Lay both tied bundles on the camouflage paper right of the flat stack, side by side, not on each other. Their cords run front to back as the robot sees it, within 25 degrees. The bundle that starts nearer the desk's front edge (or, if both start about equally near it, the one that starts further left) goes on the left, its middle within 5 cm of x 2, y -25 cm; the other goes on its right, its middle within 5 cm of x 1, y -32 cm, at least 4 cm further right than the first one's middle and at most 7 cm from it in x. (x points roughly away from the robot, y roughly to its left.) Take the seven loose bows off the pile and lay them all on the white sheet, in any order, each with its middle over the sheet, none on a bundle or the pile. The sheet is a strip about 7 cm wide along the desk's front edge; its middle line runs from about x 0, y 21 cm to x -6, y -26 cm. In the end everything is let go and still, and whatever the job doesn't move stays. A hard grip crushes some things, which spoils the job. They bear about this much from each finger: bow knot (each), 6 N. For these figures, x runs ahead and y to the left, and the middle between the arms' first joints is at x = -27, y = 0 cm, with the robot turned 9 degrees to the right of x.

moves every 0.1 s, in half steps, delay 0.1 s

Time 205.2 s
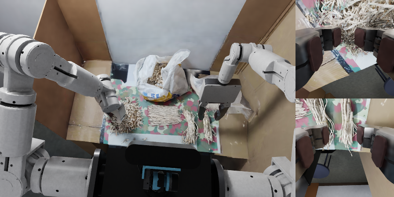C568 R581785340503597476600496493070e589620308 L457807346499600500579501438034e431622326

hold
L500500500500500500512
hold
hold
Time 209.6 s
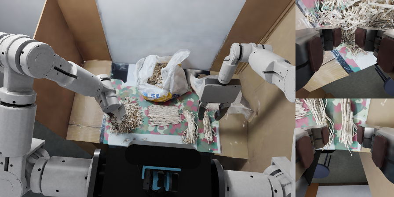C568 R581785340503597476600496493069e589620308 L457807346499600500579501438035e431622326

hold
hold
hold
hold
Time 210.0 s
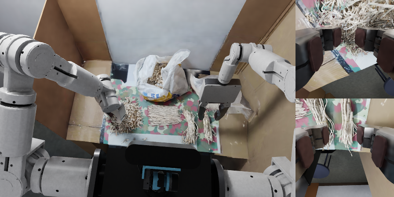C568 R581785340503597476600496493070e589620308 L457807346499600500579501438035e431622326

hold
hold
hold
hold
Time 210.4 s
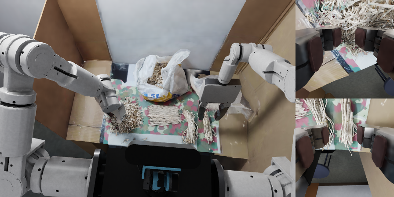C568 R581785340503597476600496493069e589620308 L457807346499600500579501438035e431622326

hold
hold
hold
hold
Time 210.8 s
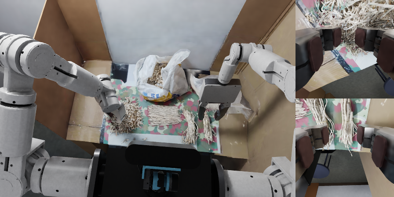C568 R581785340503597476600496493070e589620308 L457807346499600500579501438035e431622326

hold
hold
hold
hold
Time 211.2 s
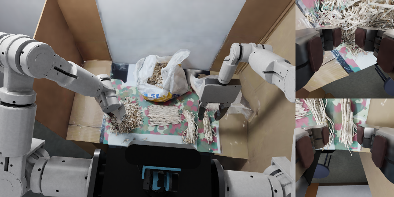C568 R581785340503597476600496493070e589620308 L457807346499600500579501438035e431622326

hold
hold
hold
hold
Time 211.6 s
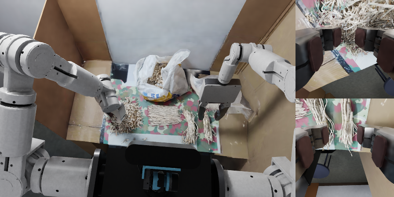C568 R581785340503597476600496493069e589620308 L457807346499600500579501438035e431622326

hold
hold
hold
hold
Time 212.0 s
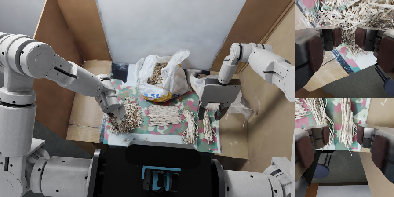C568 R581785340503597476600496493070e589620308 L457807346499600500579501438035e431622326

hold
hold
hold
hold
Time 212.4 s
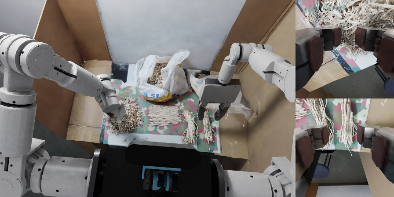C568 R581785340503597476600496493069e589620308 L457807346499600500579501438035e431622326

hold
hold
hold
hold
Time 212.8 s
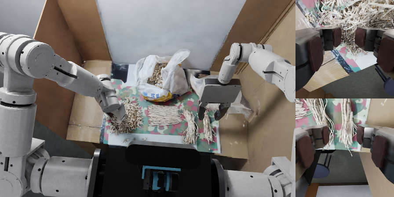C568 R581785340503597476600496493070e589620308 L457807346499600500579501438035e431622326

hold
hold
hold
hold
L500496500
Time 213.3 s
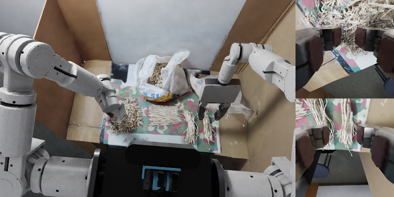C568 R581785340503597476600496493070e589620308 L457807346499600500579501438035e431622326

L500492500
L498480500
L498470498
L500464498
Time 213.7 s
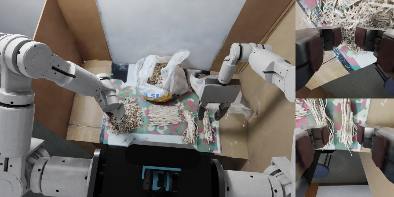C568 R581785340503597476600496493069e589620308 L457802346499600500579501438035e428620324

L500464500
L500474500
L502486500e503488484
L500494500e509494489
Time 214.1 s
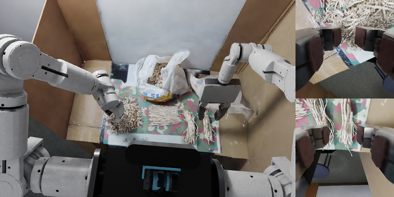C568 R581785340503597476600496493070e589620308 L457798345499600499579500438035e426617322

hold
hold
hold
hold
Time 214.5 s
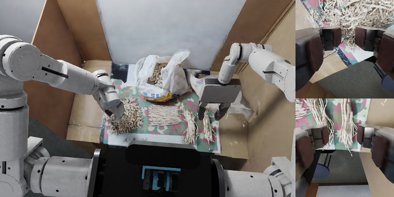C568 R581785340503597476600496493070e589620308 L457797345499600499579500438035e426616321

hold
hold
hold
hold
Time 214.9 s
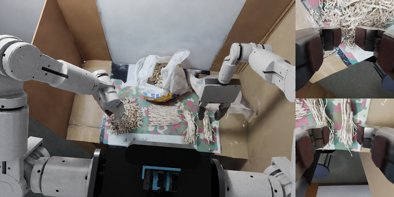C568 R581785340503597476600496493070e589620308 L457797345499600499579500438035e426616321

hold
hold
hold
hold
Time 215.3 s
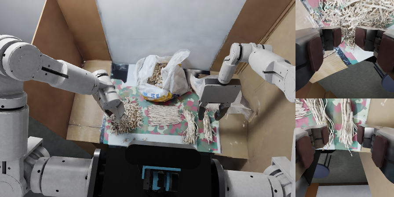C568 R581785340503597476600496493069e589620308 L457797345499600499579500438035e426616321

hold
hold
hold
L500496500
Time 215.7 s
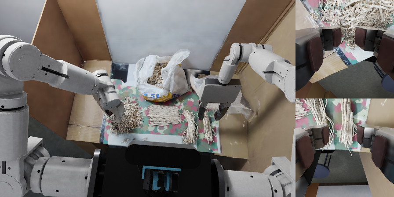C568 R581785340503597476600496493070e589620308 L457797345499600499579500438035e426616321

L500490500
L501474484496488500500
L501462470492478503500
L503470444488464505500
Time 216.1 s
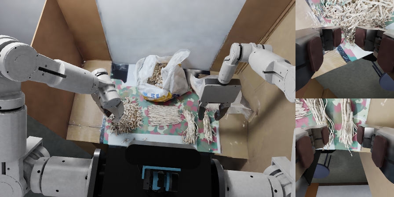C568 R581785340503597476600496493070e589620308 L456792340498600495586500449035e425614319

L505484423482450506500e503494490
L501496414480446506500
L501504416481444508500
L500530436484460505500e497526534
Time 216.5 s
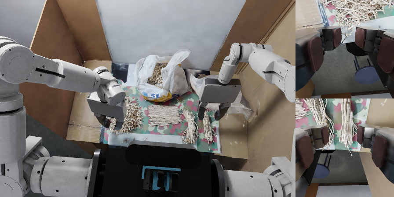C568 R581785340503597476600496493070e589620308 L457791325498598482598499482035e425615320

L500552458490474503500e498540550
L500566474494488501500
L497574488
L497576494
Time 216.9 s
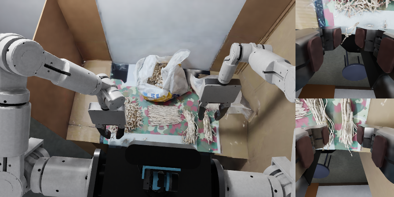C568 R581785340503597476600496493069e589620308 L458804319499597478600499494035e427622327

L498572496
L498548496
L498526496
L500510498500500502509e495510510
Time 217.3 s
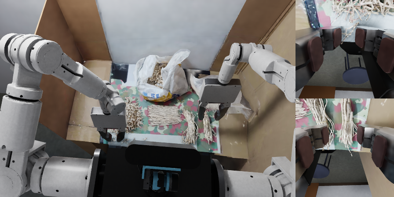C568 R581785340503597476600496493070e589620308 L457814319499597477600499493035e432630332

L500500498500500502509e491504509
L502496498500500498511
L500496500500500498515
hold
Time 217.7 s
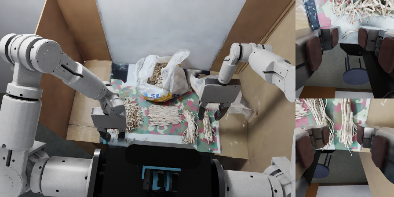C568 R581785340503597476600496493070e589620308 L457814319499597478600500494050e432631333

L500500500500500500506
hold
hold
L500500500500500500509
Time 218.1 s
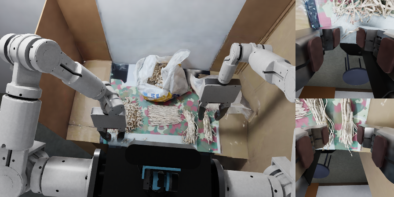C568 R581785340503597476600496493069e589620308 L457814319498597478600500494053e431631333

hold
hold
L500500500500500500506
hold
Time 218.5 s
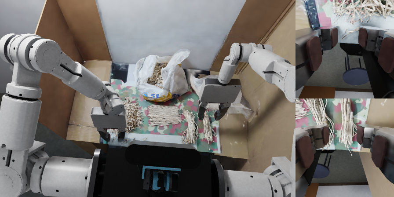C568 R581785340503597476600496493070e589620308 L457814319498597478600500494044e431631333

L500500500500500500506
hold
hold
L500500500500500500508
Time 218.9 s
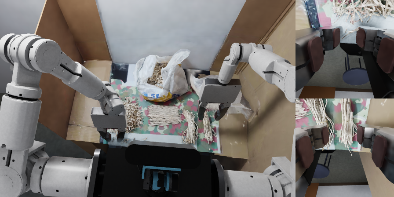C568 R581785340503597476600496493070e589620308 L457814319498597478600500494051e431631333

hold
hold
L500500500500500500508
hold
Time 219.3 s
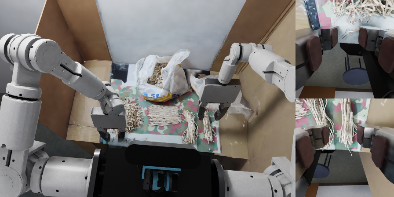C568 R581785340503597476600496493070e589620308 L457814319498597478600500494048e431631333

hold
hold
hold
L500500500500500500508
